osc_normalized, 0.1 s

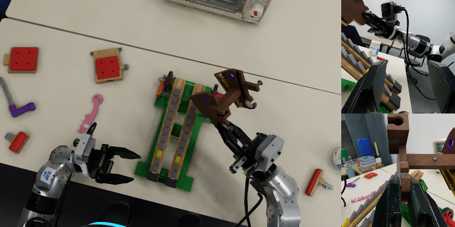R 308 -108 179, 55 82 17, 83 -53 -18, 7. L 190 53 124, 7 -95 32, -96 3 29, 46. Camera 143 -40 808, 25 6 -97, 23 -97 0

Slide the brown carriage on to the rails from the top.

[-0.059, 0.036, 0.001, 0.004, 0.001, 0.067, 1.00, 0.000, 0.000, 0.000, 0.000, -0.004, 0.004, -0.13]
